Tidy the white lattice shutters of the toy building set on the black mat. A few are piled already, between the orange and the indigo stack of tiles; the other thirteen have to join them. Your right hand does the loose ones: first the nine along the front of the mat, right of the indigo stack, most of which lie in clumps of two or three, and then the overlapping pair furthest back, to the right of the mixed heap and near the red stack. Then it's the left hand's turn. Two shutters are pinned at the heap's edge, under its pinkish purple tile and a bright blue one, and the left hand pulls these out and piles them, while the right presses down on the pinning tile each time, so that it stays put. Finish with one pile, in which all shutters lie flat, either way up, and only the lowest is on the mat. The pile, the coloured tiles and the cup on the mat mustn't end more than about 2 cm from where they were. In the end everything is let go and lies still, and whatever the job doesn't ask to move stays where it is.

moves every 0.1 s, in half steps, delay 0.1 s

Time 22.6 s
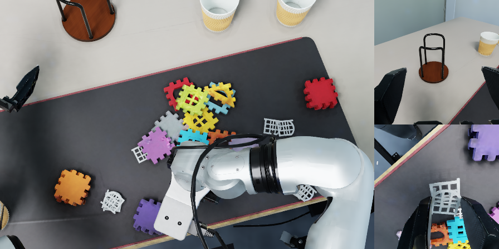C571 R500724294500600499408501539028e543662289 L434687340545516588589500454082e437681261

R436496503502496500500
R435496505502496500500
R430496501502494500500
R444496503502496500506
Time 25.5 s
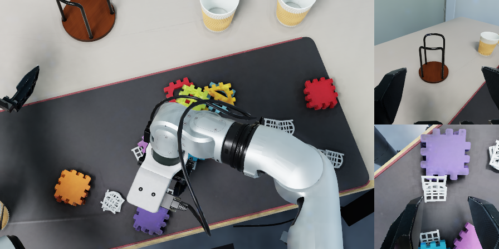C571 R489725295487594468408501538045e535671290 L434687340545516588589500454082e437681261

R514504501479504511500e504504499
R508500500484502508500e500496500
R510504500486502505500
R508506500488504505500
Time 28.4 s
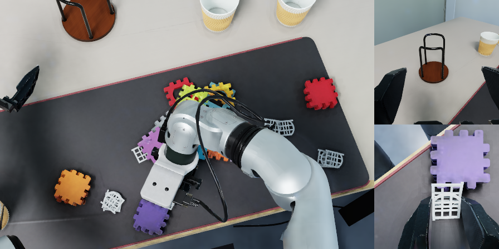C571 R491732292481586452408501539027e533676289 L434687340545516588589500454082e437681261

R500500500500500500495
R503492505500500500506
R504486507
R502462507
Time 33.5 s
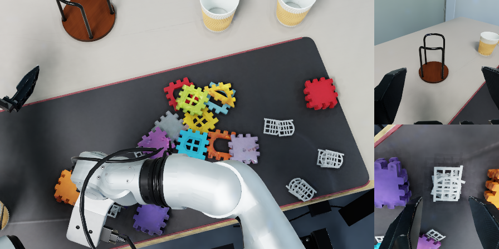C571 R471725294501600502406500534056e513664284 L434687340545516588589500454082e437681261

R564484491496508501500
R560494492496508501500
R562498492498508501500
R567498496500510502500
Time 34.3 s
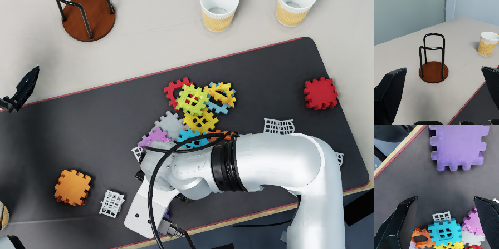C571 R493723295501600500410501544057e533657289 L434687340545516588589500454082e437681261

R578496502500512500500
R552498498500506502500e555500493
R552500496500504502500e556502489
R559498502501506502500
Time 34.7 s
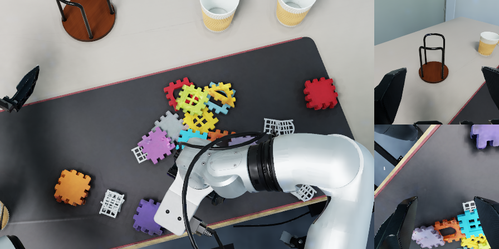C571 R506724295501600499414502551057e546656287 L434687340545516588589500454082e437681261

R574496501501508502500
R553500494
R552502496498504500500
R562502499498506500500
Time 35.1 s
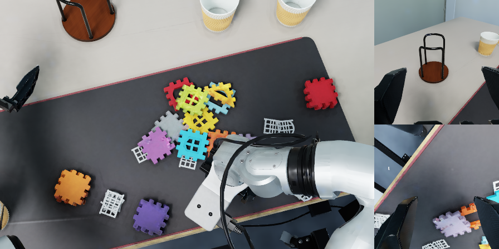C571 R517723296501600500418501557057e555655284 L434687340545516588589500454082e437681261

R578500502498508500500
R554502497498504500500
R552504496498502501500
R562504499500506502500
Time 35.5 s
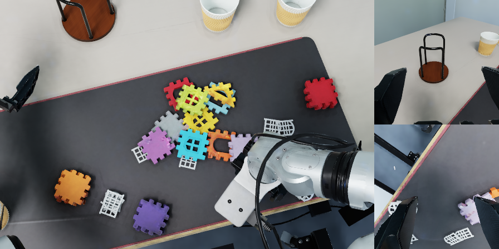C571 R529722297501600500421501562057e564654278 L434687340545516588589500454082e437681261

R568504500500508502500
R545504501
R535510500
R533514500498500500500
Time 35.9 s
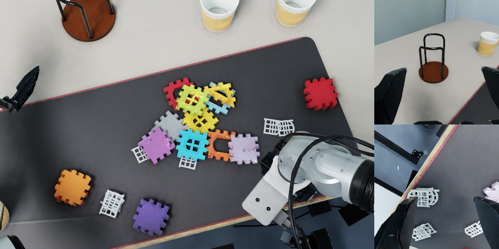C571 R539723297500600500424500565057e570654272 L434687340545516588589500454082e437681261

R533516500
R527512500498502500500
R521510499
R517510498
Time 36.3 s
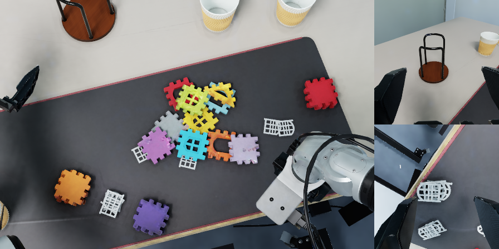C571 R545725298501600499424501566057e571655270 L434687340545516588589500454082e437681261

R515512497
R513512499
R513512499
R513510499
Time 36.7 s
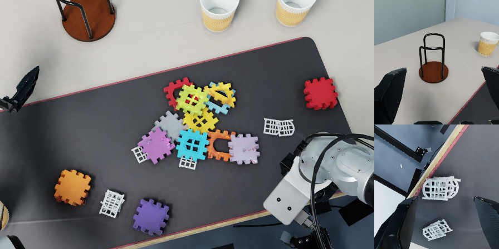C571 R547727298501600499425501566057e572655269 L434687340545516588589500454082e437681261

R507506498
R502504499
R500502498
R500502498
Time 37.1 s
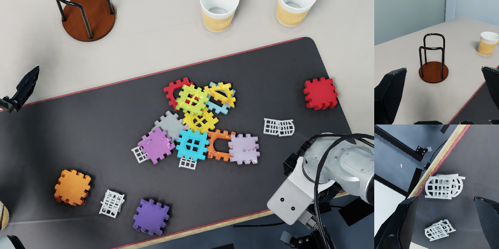C571 R549727298501600499425501566057e572655269 L434687340545516588589500454082e437681261

R499502496
R499502496
R499502498
hold
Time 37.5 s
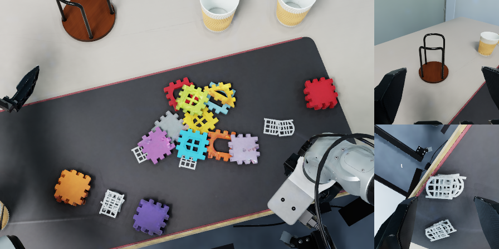C571 R549728298501600499425502566057e572656269 L434687340545516588589500454082e437681261

hold
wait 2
R499512498
R499524498
R500528498
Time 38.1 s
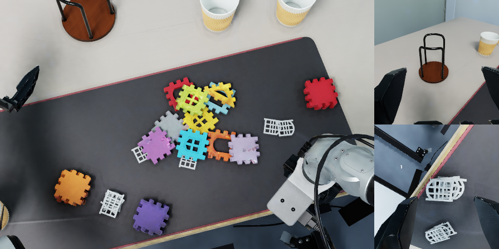C571 R548730297500600498425501566057e572656269 L434687340545516588589500454082e437681261

R502524500
R503518503
R503514503
R503508503502502499495
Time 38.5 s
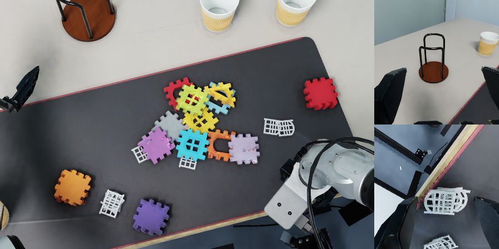C571 R548733297500600498424501565057e571657271 L434687340545516588589500454082e437681261

R503506503502500499495
R506504499500500498492
R507504498499500498492
R507504496499500498492
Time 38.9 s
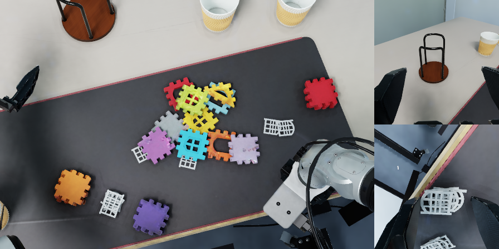C571 R547733298499600500424499565049e571657271 L434687340545516588589500454082e437681261

R507504496499502498492
R505504495499500498492
R505504495499500498492
R505504495499500498492
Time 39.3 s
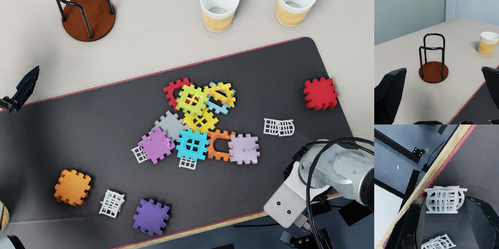C571 R548733298499600501425499566038e571657271 L434687340545516588589500454082e437681261

R505504495499500498492
R505504495498500500492
R505504495496500499492
R503504495496500499492
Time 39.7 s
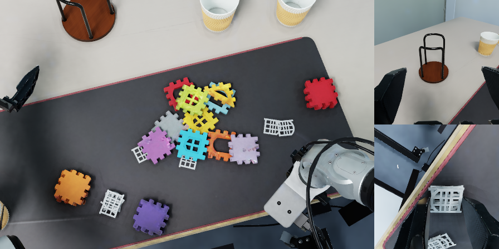C571 R548733298499600501425499566030e571657271 L434687340545516588589500454082e437681261

R503504495496500499495
R503504495499502498495
R503496495499502498506
R503488495
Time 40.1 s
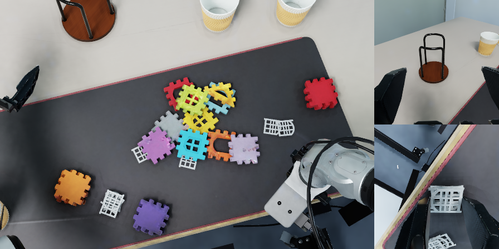C571 R548733298500600501425499566030e571657270 L434687340545516588589500454082e437681261

R503466495
R496446501
R491456504
R487478503499496506500
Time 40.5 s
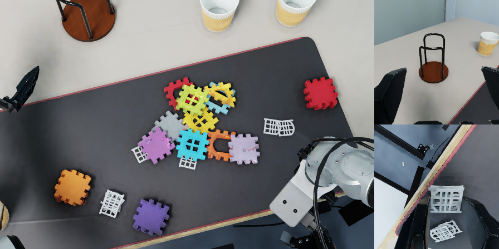C571 R551728298503600500426502567030e573656268 L434687340545516588589500454082e437681261

R487492503
R488492505
R490492506
R490492506
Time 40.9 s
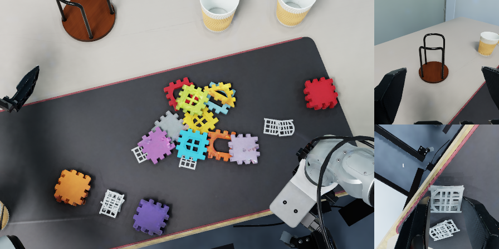C571 R550727297502600498424502565030e573655268 L434687340545516588589500454082e437681261

R493494504
R495496503
hold
hold
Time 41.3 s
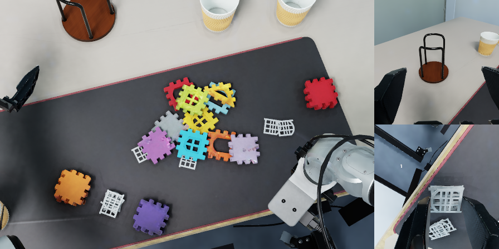C571 R549726297501600499424501565030e573655268 L434687340545516588589500454082e437681261

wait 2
R482496500
R462492497500496500500
R437488495500494498500
R426488492500492500500
R428488493500492500500
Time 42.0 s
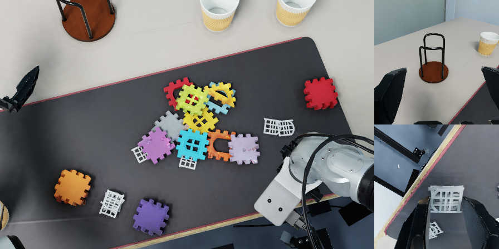C571 R539725297500600500421501562030e569655272 L434687340545516588589500454082e437681261

R430490493500494500500
R423494494500492498500
R419496493502492499500
R445496497
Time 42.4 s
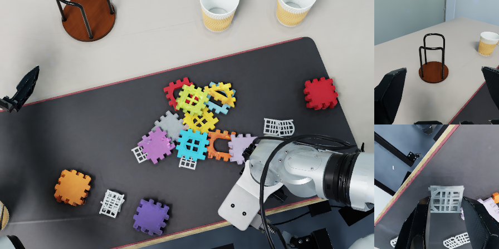C571 R525724296501600499417501556030e561655280 L434687340545516588589500454082e437681261

R445496499502498500500
R435496499502494500500
R420496497502492500500e439516532
R448494504e460514519
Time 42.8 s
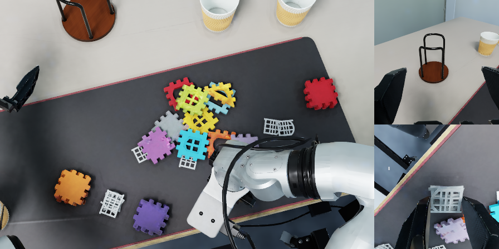C571 R515724294501600499415502552030e553656285 L434687340545516588589500454082e437681261

R444496503501498502500
R436496503502494500500
R426498499502492500500
R427496503502496500500
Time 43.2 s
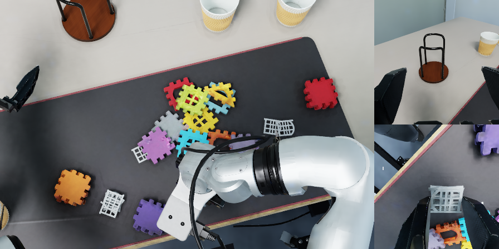C571 R503723293501600499412501548030e543658288 L434687340545516588589500454082e437681261

R423494504504494501500
R433494504
R433494504503496503500
R427494505503494503500
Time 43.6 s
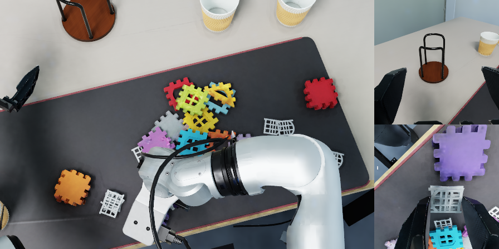C571 R491724292501600499410502544030e531660289 L434687340545516588589500454082e437681261

R443492505504494501500
R447492508504496501500
R442492509504496501500
R453494505
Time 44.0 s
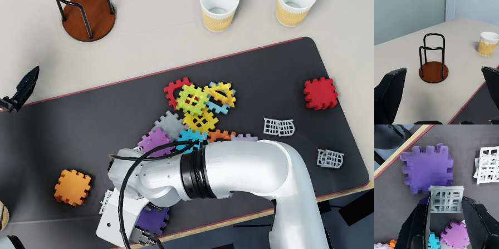C571 R479724291502600499408502539030e521662288 L434687340545516588589500454082e437681261

R458492510
R459492509
R461494507
R472500512
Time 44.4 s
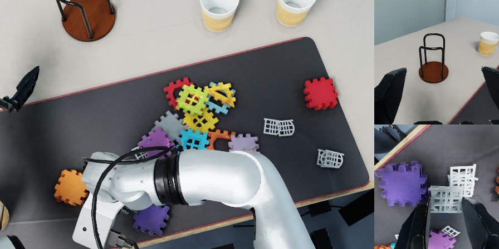C571 R471724290501600498408502539030e514664285 L434687340545516588589500454082e437681261

R477508509
R480510507
R489514510
R495516511
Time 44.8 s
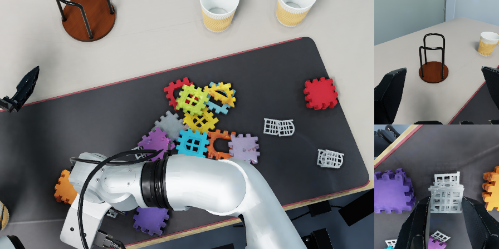C571 R468725290500600498408501539030e511665283 L434687340545516588589500454082e437681261

R500518510
R500514510
R500512510
R502514509
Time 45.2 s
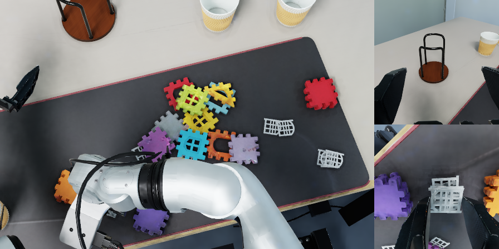C571 R467728290500600498408501540030e510667282 L434687340545516588589500454082e437681261

R502510509504498499514
R502506509504498499511
R502502509504498499506
R502502507
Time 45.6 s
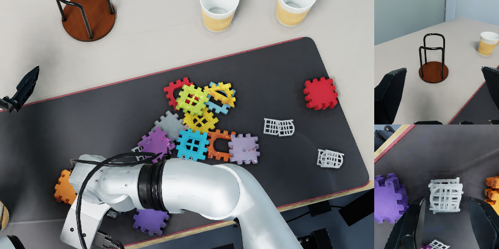C571 R467729290500600498408501539041e509668282 L434687340545516588589500454082e437681261

R502502507
R502502507
R501502504
hold
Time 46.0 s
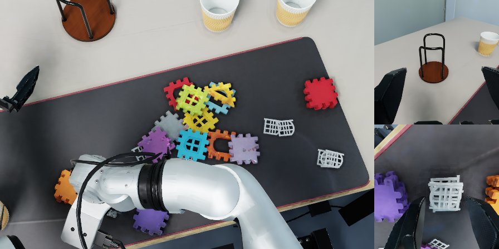C571 R468729291501600499408501539041e509668282 L434687340545516588589500454082e437681261

hold
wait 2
R500486500
R500474500
R517466504500500500517
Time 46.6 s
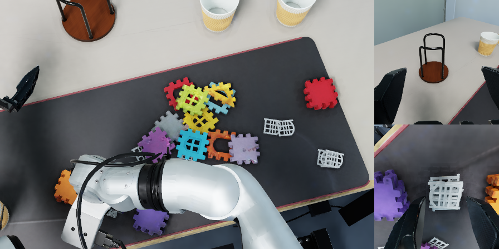C571 R468728291501600500408501539041e510667283 L434687340545516588589500454082e437681261

R537464507498500501517
R560476508498498501510
R567488502496496501500
R562494501498494501500
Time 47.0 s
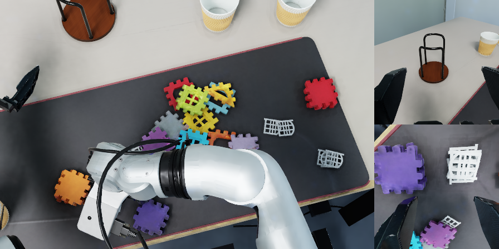C571 R476724295501600501408501539057e518663287 L434687340545516588589500454082e437681261

R564498501498494500500
R569500504498492500500
R575500506498492500500
R553500503498492501500
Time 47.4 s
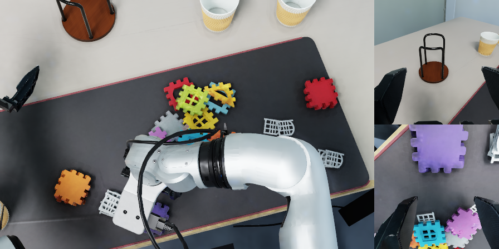C571 R491723298501600500408501539057e531660289 L434687340545516588589500454082e437681261

R553500501498492501500
R561500504500492502500
R576500510500492500500
R552500504500492500500
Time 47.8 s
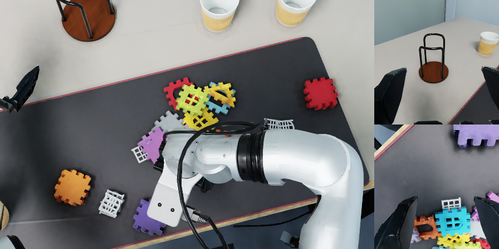C571 R501723300501600500407501538057e541659289 L434687340545516588589500454082e437681261

R552502504498492500500
R562500507498492500500
R577500513498492500500
R554500505498492501500e546506480
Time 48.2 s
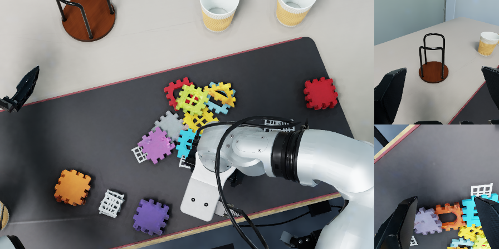C571 R513723302501600500406501535057e551658286 L434687340545516588589500454082e437681261

R554502505498492501500e542508479
R559498512500492502500
R571494519502494500500
R553498511500494500500
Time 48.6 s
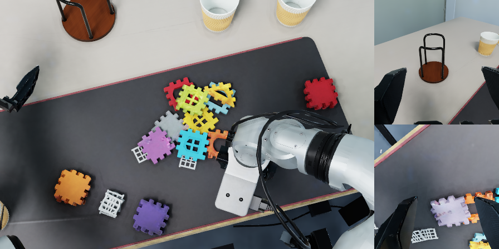C571 R525723304501600499405501532057e559658282 L434687340545516588589500454082e437681261

R555500509500494500500
R563500511500494502500
R579500515
R557500510498494501500
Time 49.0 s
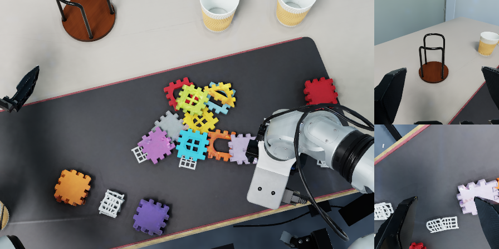C571 R538723307501600500405500530057e565657278 L434687340545516588589500454082e437681261

R559502510498494500500
R565502512
R575502514498496500500
R553502509
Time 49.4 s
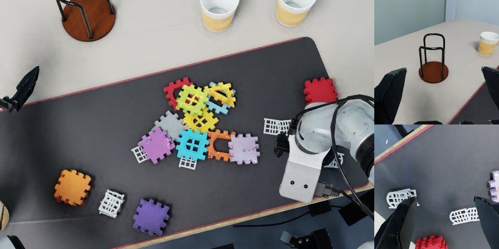C571 R549723310501600500404501527057e567658276 L434687340545516588589500454082e437681261

R544506505
R538510505
R538512505
R532510506
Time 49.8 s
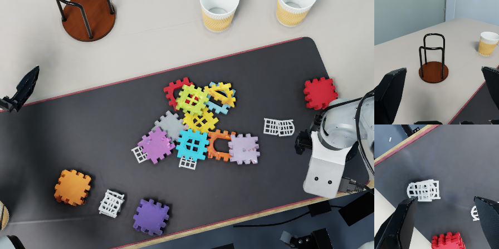C571 R556725311501600499403501526057e567659276 L434687340545516588589500454082e437681261

R523508506
R517508504
R516508504
R514508503
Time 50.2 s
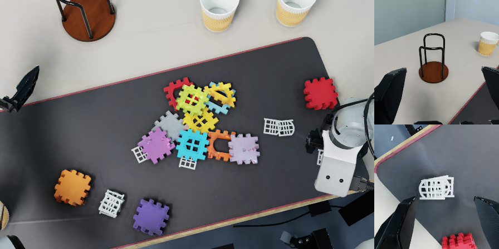C571 R560727311501600499403501526057e566660277 L434687340545516588589500454082e437681261

R514510503
R514510503
R508506502
R504502501
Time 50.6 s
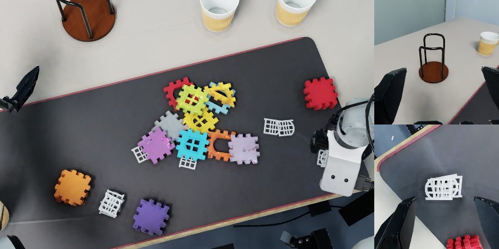C571 R562728312501600499403501526057e566661277 L434687340545516588589500454082e437681261

hold
hold
R501510496500492502496
R499522494500482502500
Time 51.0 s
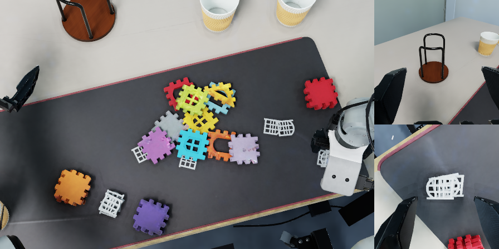C571 R562728312501600499403501525057e566661278 L434687340545516588589500454082e437681261

R501526494500482500500
R503522497500486500500
R500516500500494500500
R500512502
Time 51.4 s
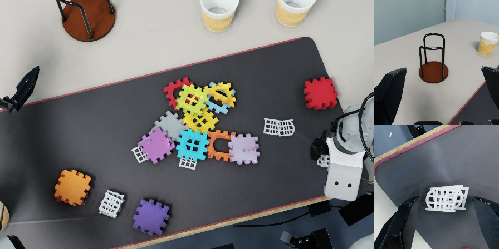C571 R562733311500600499401500515054e565663278 L434687340545516588589500454082e437681261

R501508502502502499495
R502506500502500500495
R502504500500500500492
R506504499500502498492
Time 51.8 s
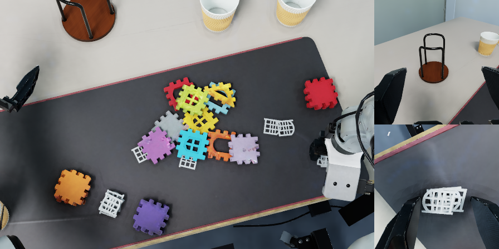C571 R561733311499600499401499515049e565663278 L434687340545516588589500454082e437681261

R507504498499502498492
R503504497499500498492
R503504495499500498492
R503504495499500498492
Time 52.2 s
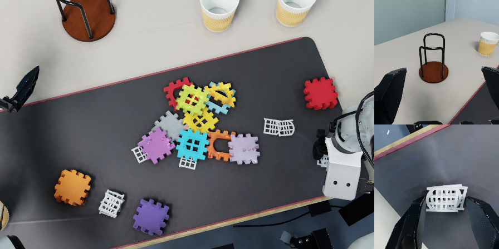C571 R561733312499600500401499515038e565663278 L434687340545516588589500454082e437681261

R503504495499500498492
R507504496499502498492
R508504494497502497492
R508504494497502497492
